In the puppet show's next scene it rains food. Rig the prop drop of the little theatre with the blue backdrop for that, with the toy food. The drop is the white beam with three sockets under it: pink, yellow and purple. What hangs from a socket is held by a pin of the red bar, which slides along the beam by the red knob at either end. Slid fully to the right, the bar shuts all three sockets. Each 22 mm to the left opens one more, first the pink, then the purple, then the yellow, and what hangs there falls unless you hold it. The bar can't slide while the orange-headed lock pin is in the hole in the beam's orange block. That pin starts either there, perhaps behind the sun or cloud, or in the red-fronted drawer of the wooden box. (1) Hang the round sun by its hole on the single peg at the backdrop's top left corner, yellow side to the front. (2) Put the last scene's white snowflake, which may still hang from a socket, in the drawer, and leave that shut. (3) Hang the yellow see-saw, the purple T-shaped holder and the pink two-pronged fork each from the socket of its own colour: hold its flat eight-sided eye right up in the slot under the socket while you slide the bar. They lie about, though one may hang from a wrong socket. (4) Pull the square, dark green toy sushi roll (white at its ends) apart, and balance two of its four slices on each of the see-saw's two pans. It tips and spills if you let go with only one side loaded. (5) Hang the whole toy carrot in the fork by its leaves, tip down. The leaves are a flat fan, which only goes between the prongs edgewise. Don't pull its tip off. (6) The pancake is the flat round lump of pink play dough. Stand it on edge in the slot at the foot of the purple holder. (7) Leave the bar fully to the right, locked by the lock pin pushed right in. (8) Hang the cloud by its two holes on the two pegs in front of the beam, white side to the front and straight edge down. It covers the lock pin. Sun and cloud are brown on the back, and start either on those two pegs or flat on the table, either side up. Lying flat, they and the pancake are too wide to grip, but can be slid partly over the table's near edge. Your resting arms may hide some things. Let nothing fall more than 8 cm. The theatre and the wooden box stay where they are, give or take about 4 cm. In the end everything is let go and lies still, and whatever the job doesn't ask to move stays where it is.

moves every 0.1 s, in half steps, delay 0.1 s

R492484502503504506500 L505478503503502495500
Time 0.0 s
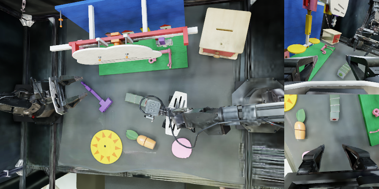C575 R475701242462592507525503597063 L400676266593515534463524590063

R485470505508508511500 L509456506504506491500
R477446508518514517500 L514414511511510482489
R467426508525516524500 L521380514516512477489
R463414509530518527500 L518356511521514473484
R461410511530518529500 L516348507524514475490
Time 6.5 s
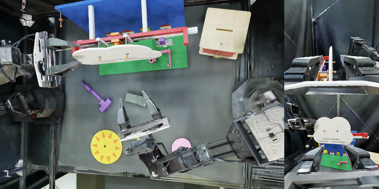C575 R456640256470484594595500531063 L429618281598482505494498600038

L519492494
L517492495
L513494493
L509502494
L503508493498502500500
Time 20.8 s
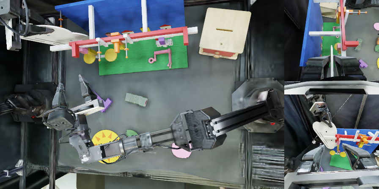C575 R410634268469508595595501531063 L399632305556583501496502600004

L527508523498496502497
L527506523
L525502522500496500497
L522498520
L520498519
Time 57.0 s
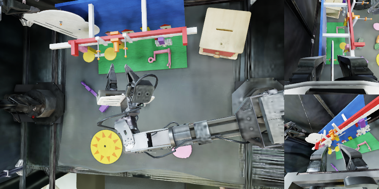C575 R448635277474528592576565502035 L394620317556583498498504600024

hold
R494506513
R489514529502500498500
R484524544
R485524550
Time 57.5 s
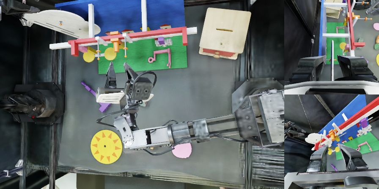C575 R446637281474528592576564502035 L394620317556583498498504600024

R488522543
R491520536
R494516530
R495514525
R498512519
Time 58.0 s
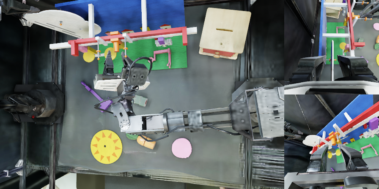C575 R444639288474528592576565502035 L394620317556583498498504600024

R499512516
R499512515
R499510516
R500504512
R503498507
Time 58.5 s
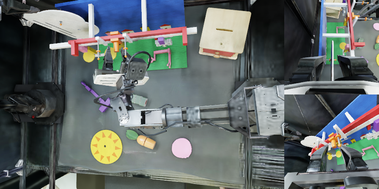C575 R443640292474528592576565502035 L394620317556583498498504600024

R502498502
hold
hold
hold
hold
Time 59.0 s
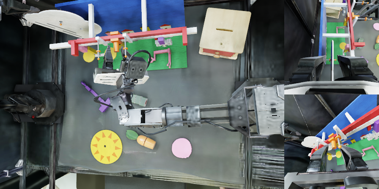C575 R443640292474528593577564502035 L394620317556583498498504600024

hold
hold
hold
hold
hold
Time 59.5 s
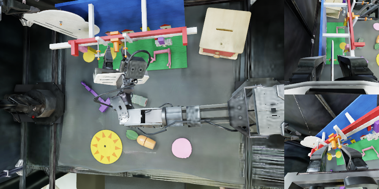C575 R443640292474528593577564503035 L394620317556583498498504600024

hold
hold
hold
R502500500500500502466
R502500500500500502466
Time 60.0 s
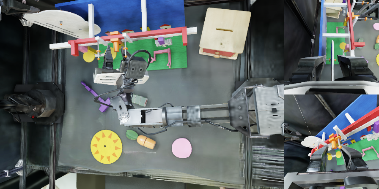C575 R443640292474527593577564503028 L394620317556583498498504600024

R500500500500500502479
R500502500500500502486
R500500500500500502486
R500500500498500500486
hold
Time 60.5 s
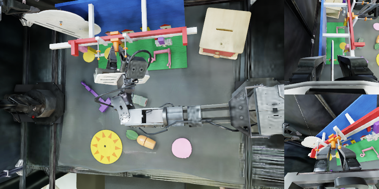C575 R443640292474527593577564503015 L394620317556583498498504600024

hold
hold
hold
hold
hold
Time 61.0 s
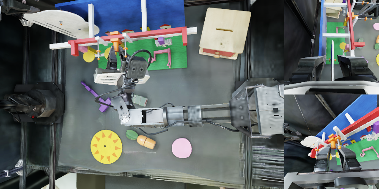C575 R443640292473527592577564503015 L394620317556583498498504600024

hold
R498500490
R499502482
R498500478
R497500476
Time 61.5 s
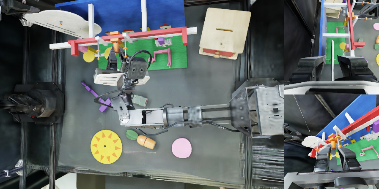C575 R444639291474528592577564502015 L394620317556583498498504600024

R497500476
R497500484
R497500482
R497500482
R497500482
